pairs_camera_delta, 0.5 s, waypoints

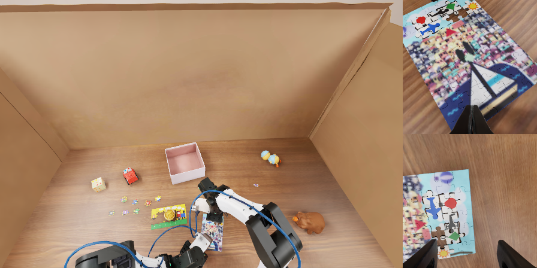R 62 371 842, 1 60 80, 21 -78 58, 49. L 7 482 777, 49 9 87, 74 48 -47, 2. Camera 909, -1 -70 -72

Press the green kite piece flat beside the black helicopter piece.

R: position x=+11 y=+10 z=+6 rotation rx=-0.5 ry=-1.5 rz=-5.2 grip=+1 | L: position x=-1 y=+2 z=+0 rotation rx=-0.6 ry=-0.8 rz=+1.0 grip=+1
